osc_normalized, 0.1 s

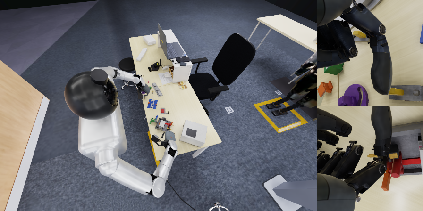R 322 -159 71, -31 13 -94, 39 92 0, 36, tips 22 90 50, 6 151 132, -22 87 78, -43 102 82, -63 120 75. L 296 356 67, -43 18 -88, -82 34 47, 23, tips 20 -59 62, 14 -131 134, -18 -101 59, -38 -117 63, -56 -130 67. Camera 177 -462 1081, 19 52 -83, 94 -34 0

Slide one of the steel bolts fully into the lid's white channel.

[0.000, 0.000, 0.000, 0.000, 0.000, 0.000, 0.22, 0.000, 0.000, 0.000, 0.000, 0.000, 0.000, 0.000, 0.000, 0.000, 0.000, 0.000, 0.000, 0.000, 0.000, 0.000, 0.001, 0.014, 0.000, 0.000, 0.000, 0.000, 0.62, 0.000, 0.000, 0.000, 0.000, 0.000, 0.000, 0.000, 0.000, 0.000, 0.000, 0.000, 0.000, 0.000, 0.000, 0.000]
